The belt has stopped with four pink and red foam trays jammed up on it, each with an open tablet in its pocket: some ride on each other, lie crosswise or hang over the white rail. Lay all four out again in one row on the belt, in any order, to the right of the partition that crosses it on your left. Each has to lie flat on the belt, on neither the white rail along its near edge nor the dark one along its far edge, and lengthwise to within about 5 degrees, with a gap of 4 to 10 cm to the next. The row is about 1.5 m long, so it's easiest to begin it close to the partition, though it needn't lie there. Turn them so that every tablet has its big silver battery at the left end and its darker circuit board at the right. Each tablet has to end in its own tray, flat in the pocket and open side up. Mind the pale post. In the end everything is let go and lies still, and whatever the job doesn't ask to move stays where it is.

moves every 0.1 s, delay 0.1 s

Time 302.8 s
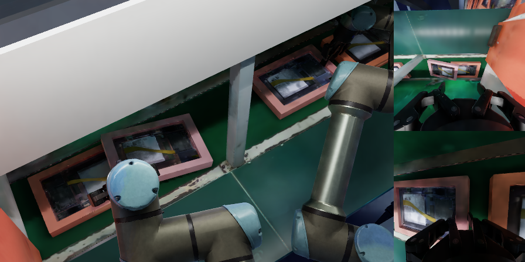C555 R625813546473595483580531550036 L457713360476587544413502450088

R500501499500500500522
R500500500500500500516
R500494501
R500489501
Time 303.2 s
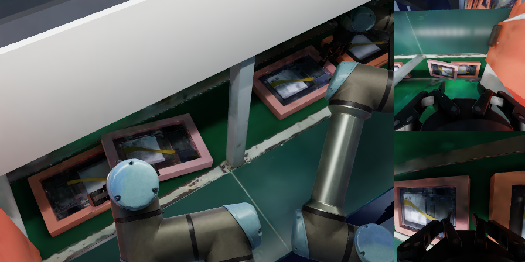C555 R625814545473595483580532550058 L457713360476587544413502450088

R500486500
R500483500
R500482500
R500482500
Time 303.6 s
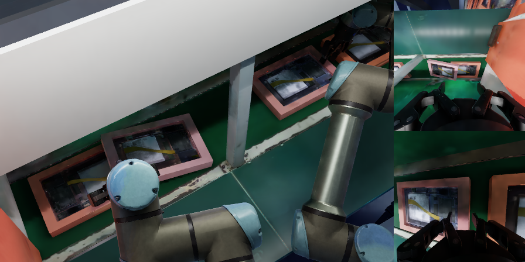C555 R625810545473595483580532550058 L457713360476587544413502450088

R500488501
R500494501
hold
hold
